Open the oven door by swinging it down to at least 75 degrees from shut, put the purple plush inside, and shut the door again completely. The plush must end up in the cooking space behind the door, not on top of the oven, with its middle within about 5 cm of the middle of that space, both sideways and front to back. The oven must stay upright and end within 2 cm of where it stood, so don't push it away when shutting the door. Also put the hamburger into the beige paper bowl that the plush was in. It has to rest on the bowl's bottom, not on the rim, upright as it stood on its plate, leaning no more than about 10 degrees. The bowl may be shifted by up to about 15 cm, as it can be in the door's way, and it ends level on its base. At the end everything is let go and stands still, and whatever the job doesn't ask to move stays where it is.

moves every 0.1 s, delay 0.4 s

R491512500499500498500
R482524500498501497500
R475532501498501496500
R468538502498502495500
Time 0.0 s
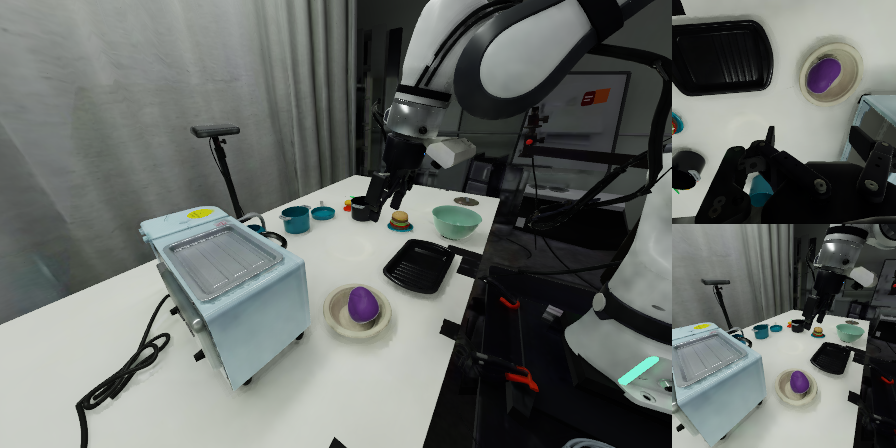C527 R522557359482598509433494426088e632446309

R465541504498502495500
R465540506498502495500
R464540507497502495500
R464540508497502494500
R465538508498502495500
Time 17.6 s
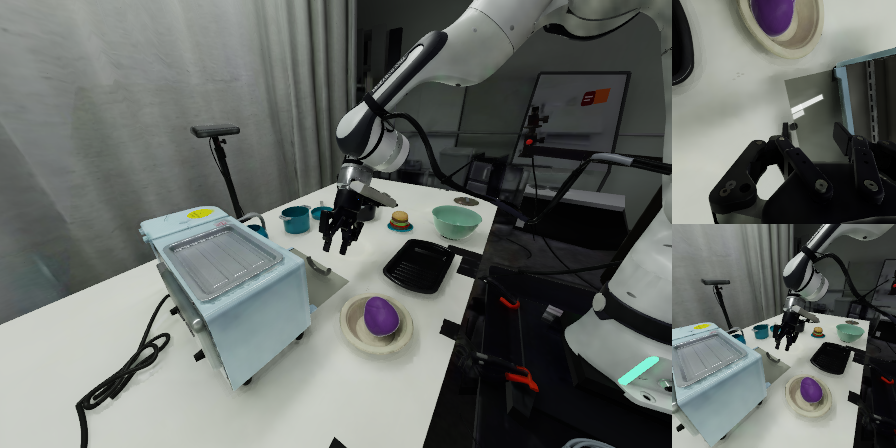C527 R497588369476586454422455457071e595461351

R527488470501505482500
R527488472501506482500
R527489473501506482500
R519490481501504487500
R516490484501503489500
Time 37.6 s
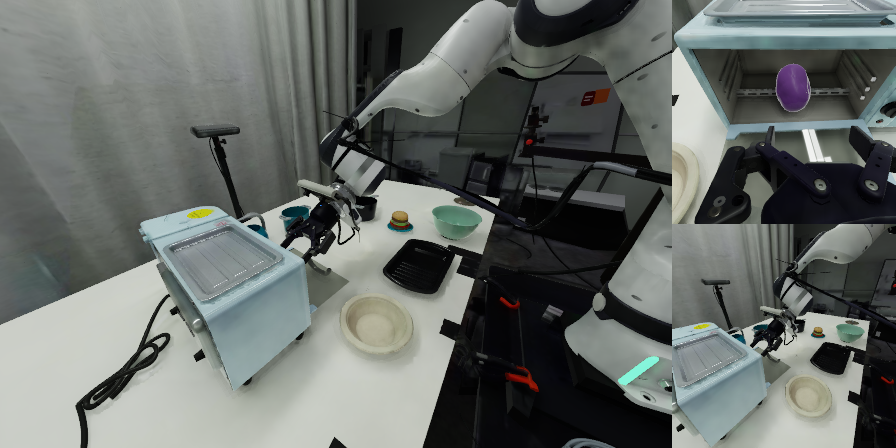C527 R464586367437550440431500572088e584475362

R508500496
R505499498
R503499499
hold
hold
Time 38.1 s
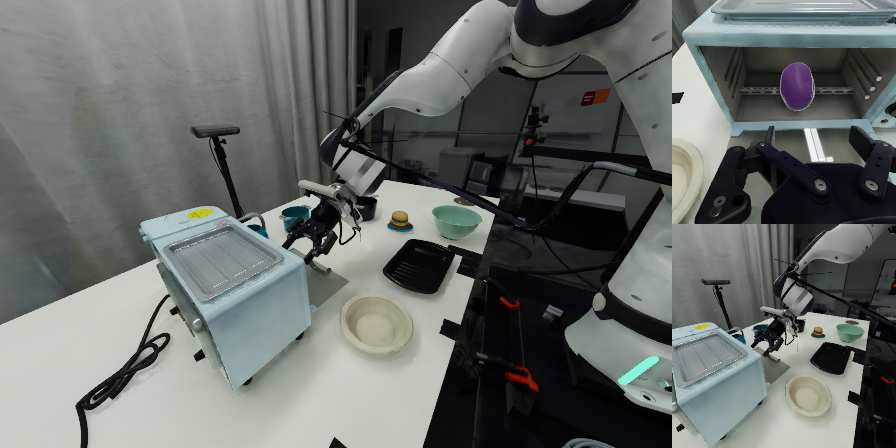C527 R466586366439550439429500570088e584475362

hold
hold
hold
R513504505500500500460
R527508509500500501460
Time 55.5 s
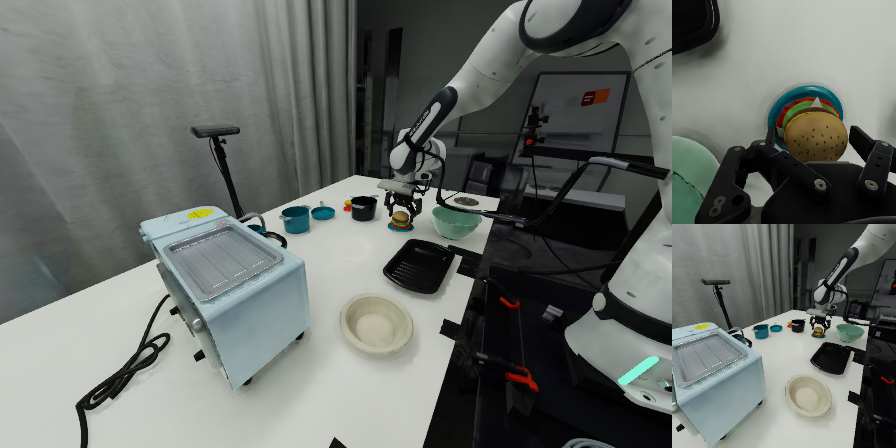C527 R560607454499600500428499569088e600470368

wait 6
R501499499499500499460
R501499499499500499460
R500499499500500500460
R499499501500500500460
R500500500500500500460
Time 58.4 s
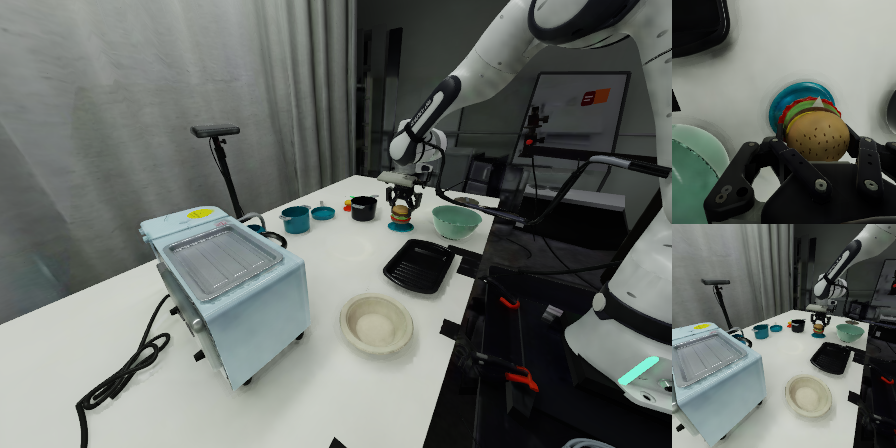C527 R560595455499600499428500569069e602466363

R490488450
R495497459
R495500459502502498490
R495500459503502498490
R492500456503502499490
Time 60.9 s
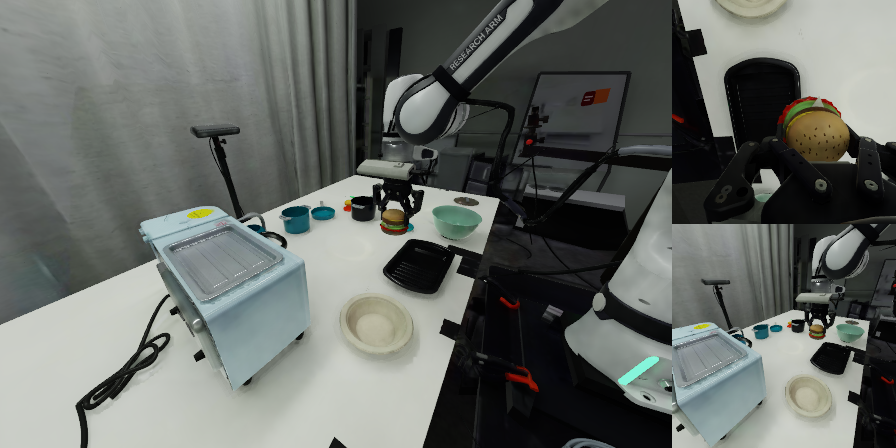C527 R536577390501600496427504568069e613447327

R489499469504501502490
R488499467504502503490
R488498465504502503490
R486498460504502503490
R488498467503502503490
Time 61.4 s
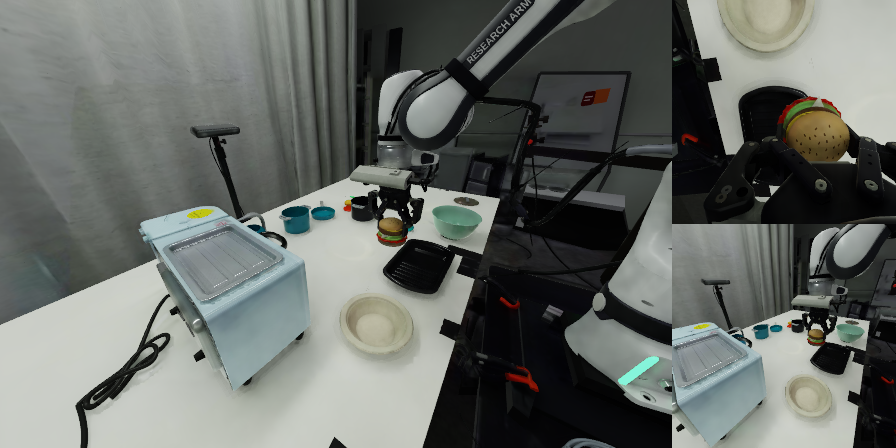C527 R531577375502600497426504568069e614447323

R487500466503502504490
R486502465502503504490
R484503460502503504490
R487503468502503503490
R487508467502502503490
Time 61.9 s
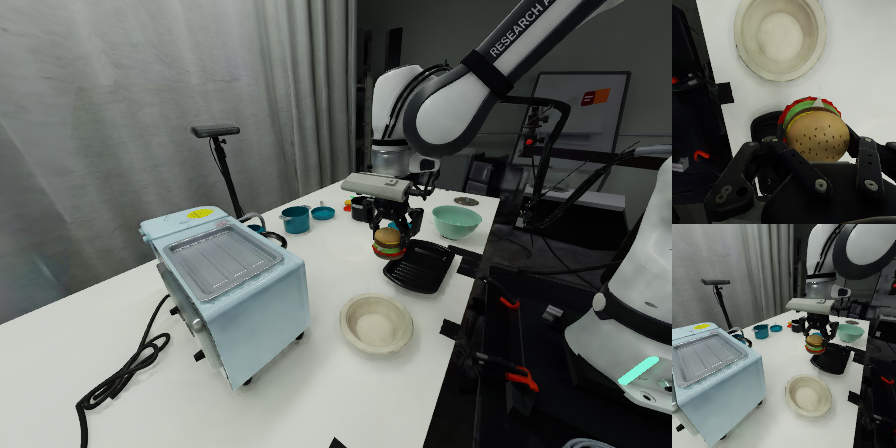C527 R526577361502600498426503567069e615446319

R486515467502502504490
R485520466502502504490
R487520471502502503490
R488521476501502503490
R488520482502502503490
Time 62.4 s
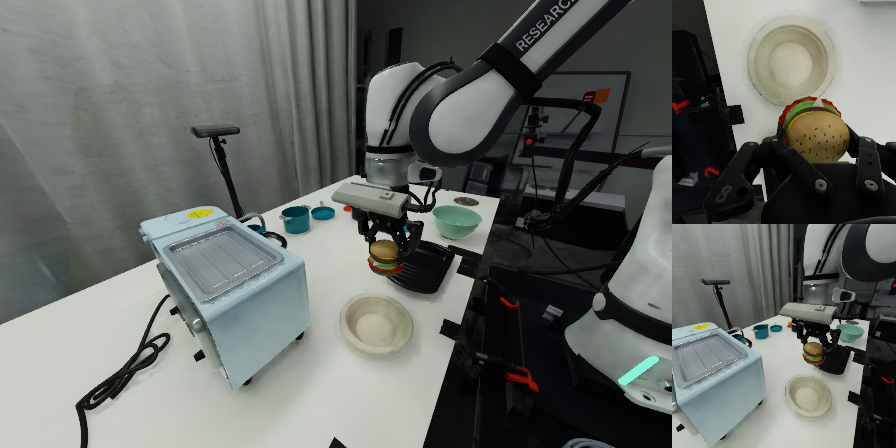C527 R522579349502600499426503568069e614446318

R489520486502502503490
R490518488502502503490
R491516491502501503490
R492513493503501503490
R492511494503501503490
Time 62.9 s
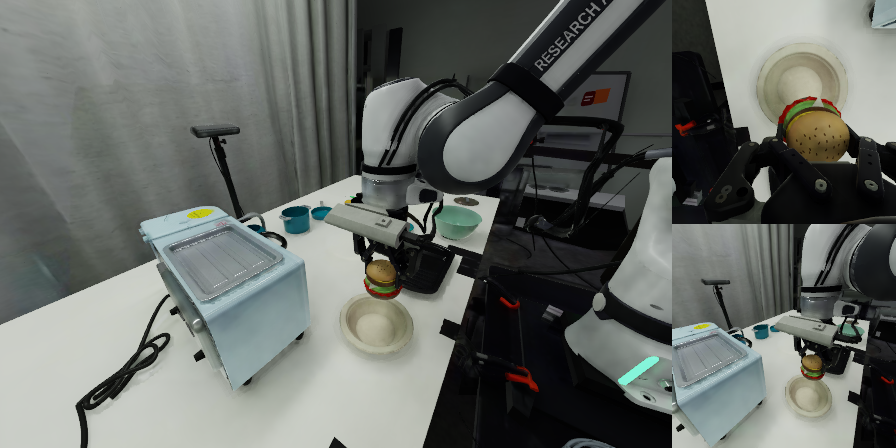C527 R519586339502600498427503568069e610447319

R492510494503501503490
R492510493503501503490
R492510493503500503490
R492508495502500503490
R493505497502500503490
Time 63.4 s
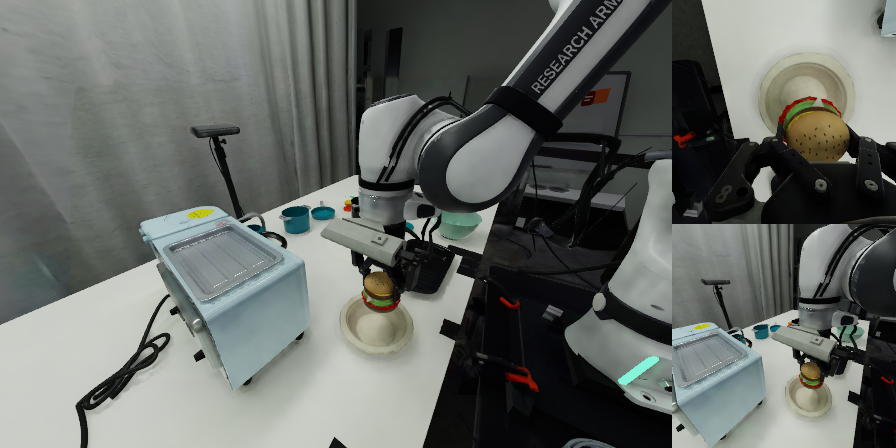C527 R518589336502600498427503569069e606448320

R493503499502501503490
R493502500502501503490
R493502500502501503490
R493502500502501503490
R495502500502500502490
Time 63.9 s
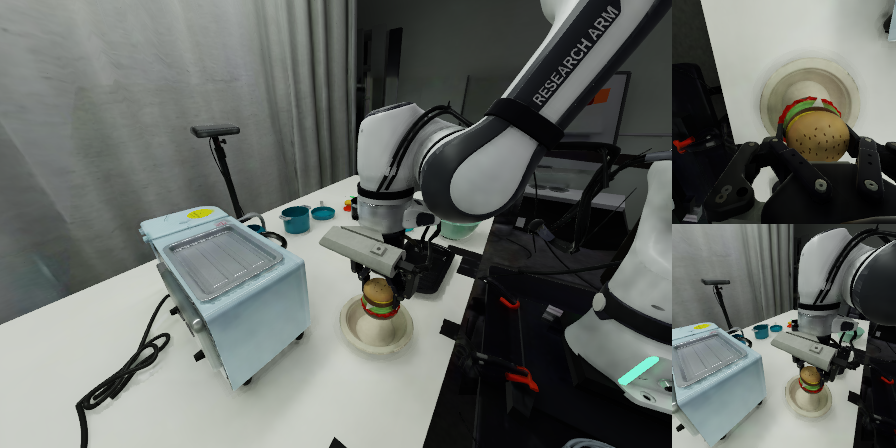C527 R518591334502600498427503569069e605449321

R497502499
hold
hold
hold
hold
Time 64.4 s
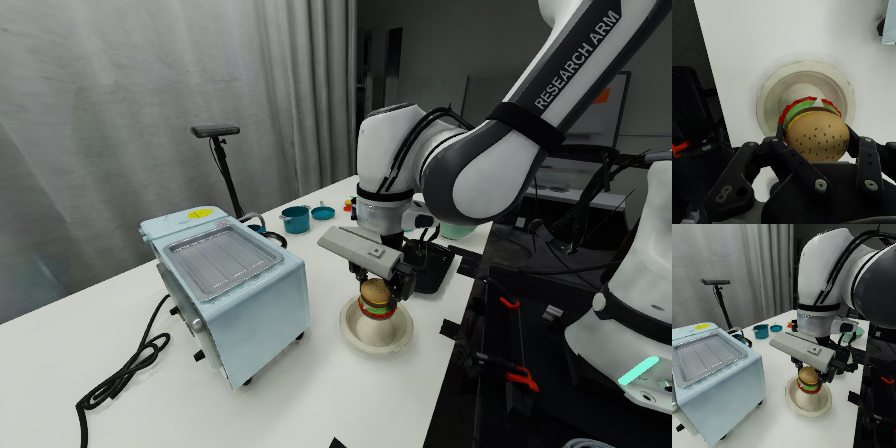C527 R516592334500600500428500569069e604449321

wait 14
R501511501
R501520501
R500527501
R499529501
R498527501
R497523501
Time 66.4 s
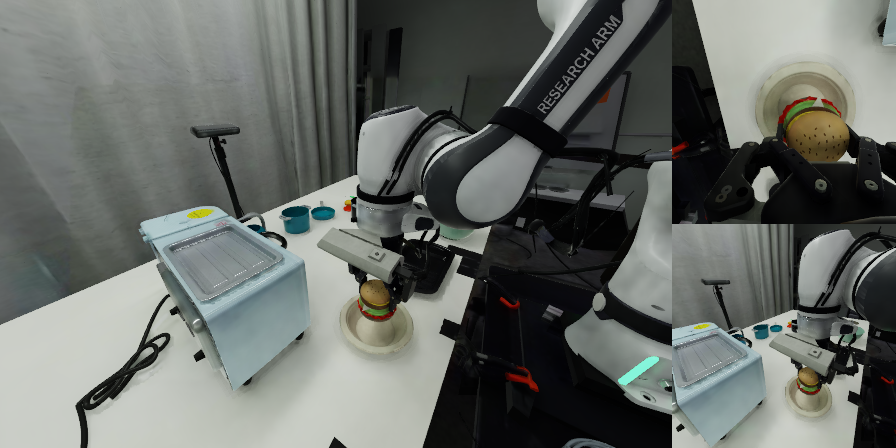C527 R516593334500600501427499568069e603449322

R496516500
R496513500
R495511500
R495512500
R495513500
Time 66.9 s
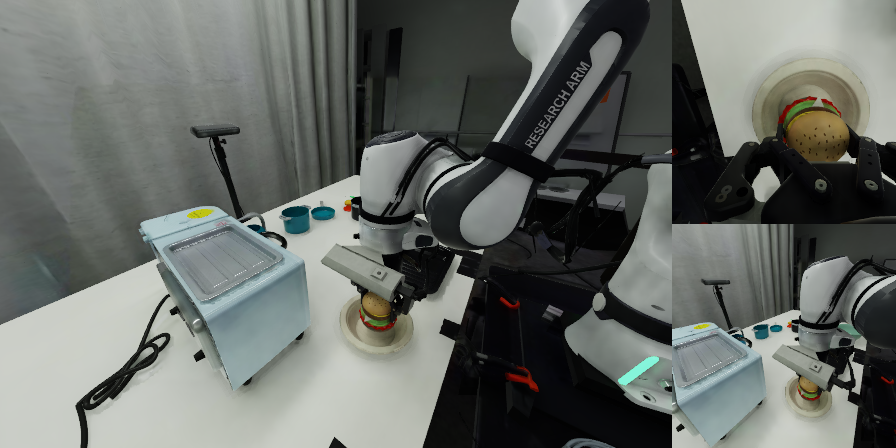C527 R517601334500600500427500568069e598451325

R495514500
R495512499
R494509499
R494506499
R493504499
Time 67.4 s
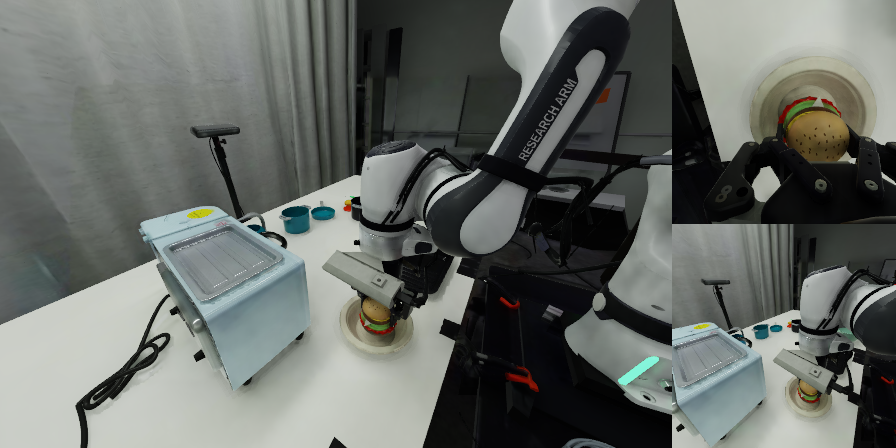C527 R517604335500600500427500568069e595452327

R493503499
R493503499
R495503499
R496503500
R498502500
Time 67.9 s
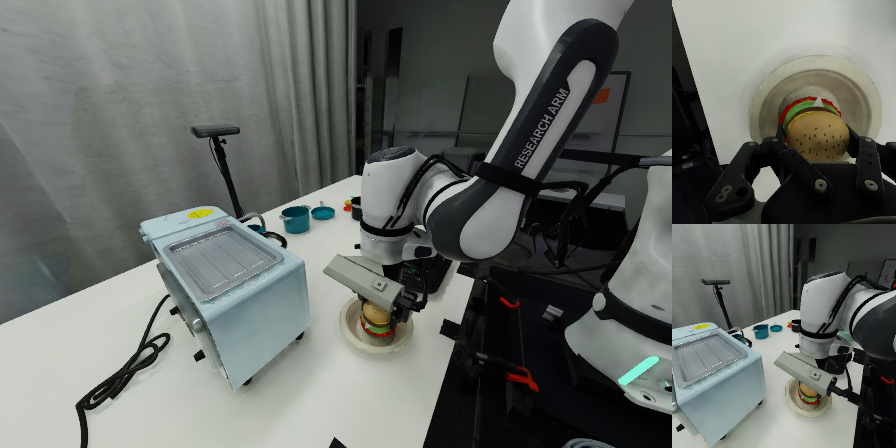C527 R517606335500600500427500569069e594453328

hold
hold
hold
hold
hold
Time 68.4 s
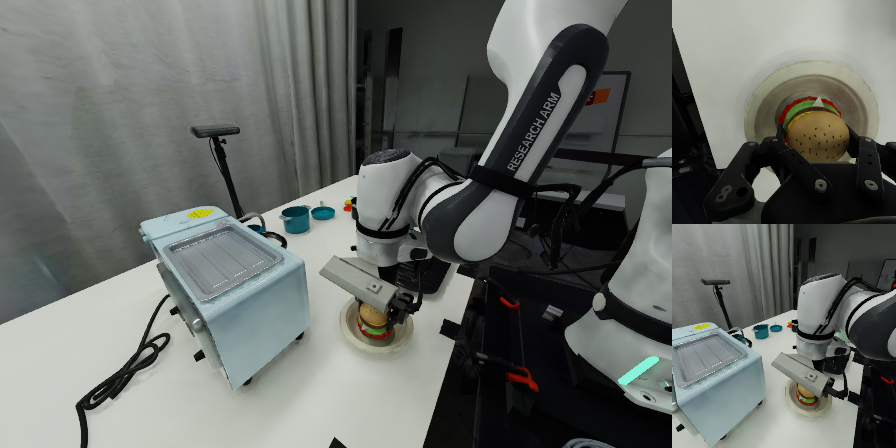C527 R516607334500600500427500569069e592454328

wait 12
R501499500500500501520
R501499500500500500520
R502499500500500500520
R502500500500500500513
R502500499
R502501499
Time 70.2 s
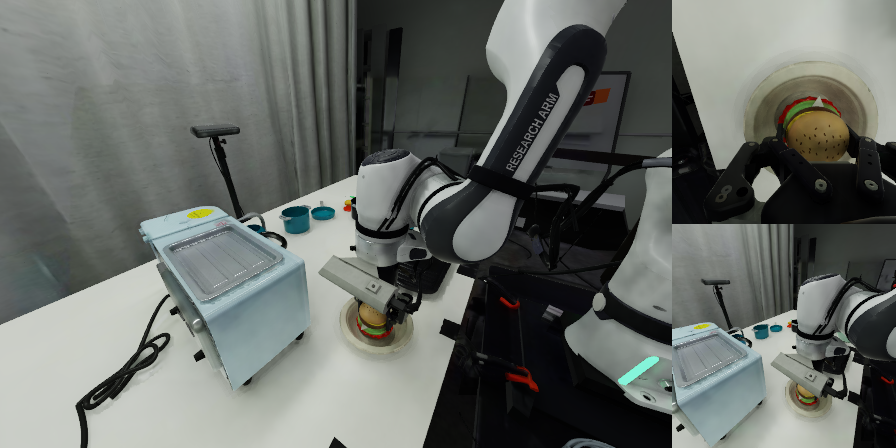C527 R515607334500600500427500569075e592454328

hold
hold
hold
hold
hold
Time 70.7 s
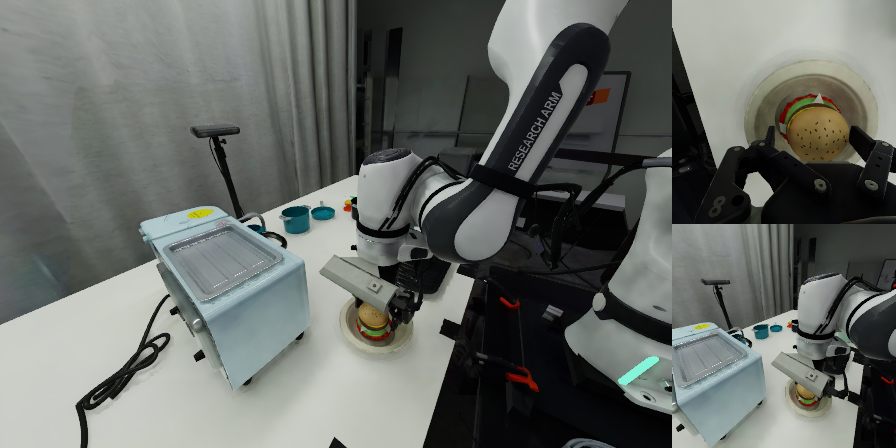C527 R516607334500600500427500569088e593454328

hold
R500477500
R500455500
R501435500
R504422501
R506440502
R507462502
R507484501
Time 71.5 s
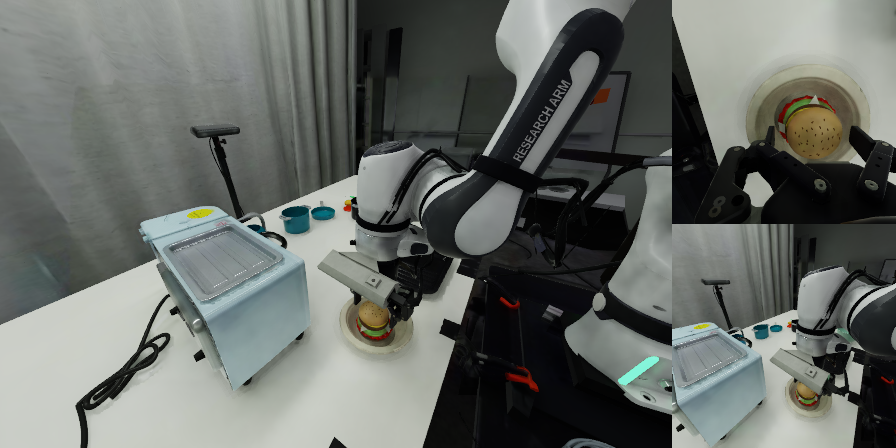C527 R514599334498600500428499569088e598452325

R507498499497499497500
R506503499497499497500
R504502499497499498500
R501501499497500498500
hold
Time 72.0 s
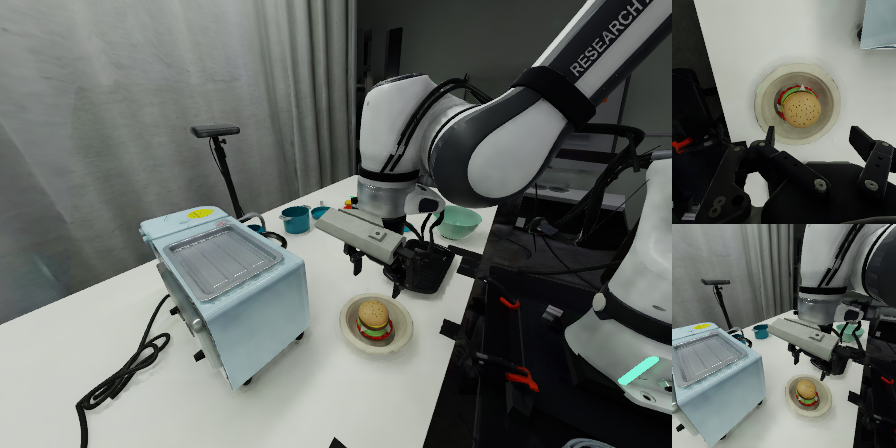C527 R515583335497600503428496569088e610447317

hold
R497499499
R496499500
R497500500
R498500500
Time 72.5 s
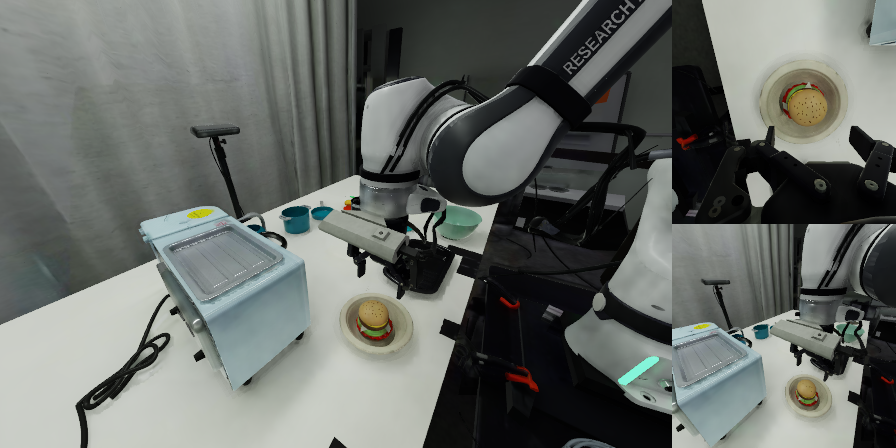C527 R517584334499600500428499569088e610447317

hold
hold
hold
hold
hold
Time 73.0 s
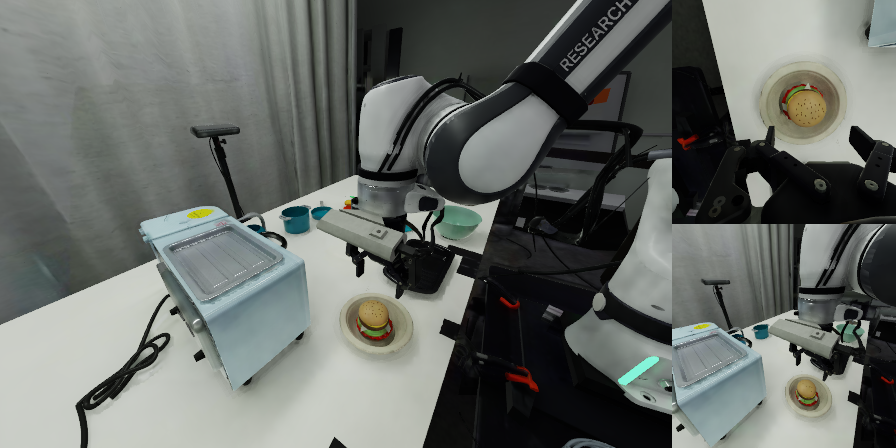C527 R516584334500600500428500569088e610447317

hold
hold
hold
hold
hold
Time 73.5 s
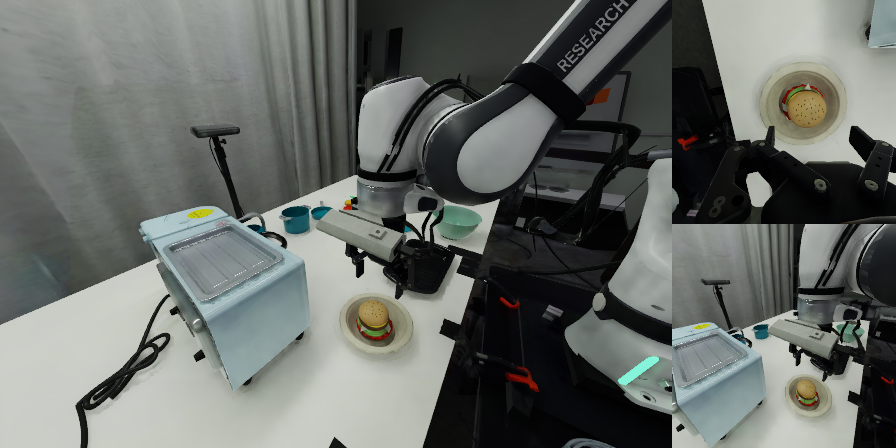C527 R516584334500600500428500569088e610447317

hold
hold
hold
hold
hold
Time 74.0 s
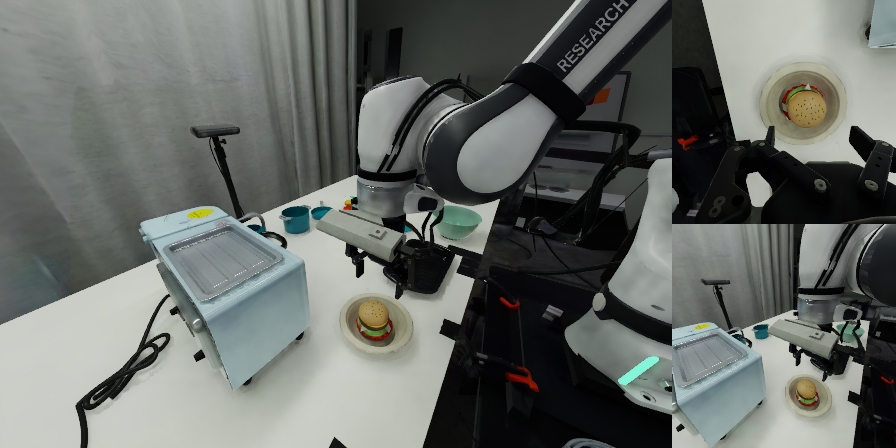C527 R516584334500600500428500569088e610447317

done
